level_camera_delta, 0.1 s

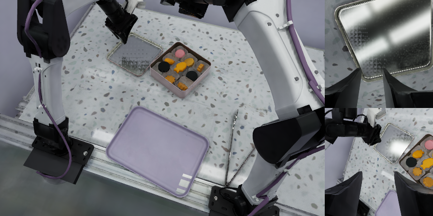R 29 366 486, -40 51 76, 84 54 8, 51. L -161 637 635, 26 94 22, 69 -2 -72, 37. Camera 718, 0 89 45, 100 0 0

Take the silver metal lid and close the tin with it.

R497485492504499503501 L474510528504479499499
